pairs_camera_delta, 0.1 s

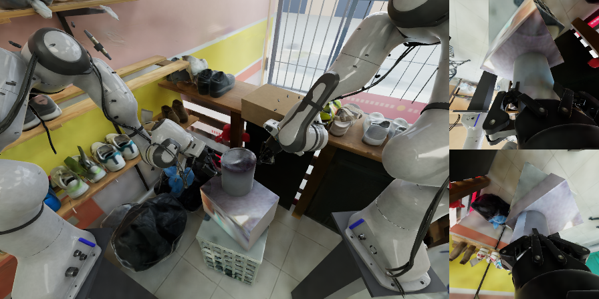R 164 59 894, -39 63 67, 8 75 -66, 0. L -24 85 896, 65 52 56, -8 -68 72, 88. Camera 624, -2 -73 -69

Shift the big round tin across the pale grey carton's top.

R: position x=-12 y=+3 z=+1 rotation rx=-0.3 ry=+0.0 rz=+0.1 grip=+1 | L: position x=+16 y=+0 z=+4 rotation rx=-0.6 ry=+0.2 rz=+0.1 grip=+1
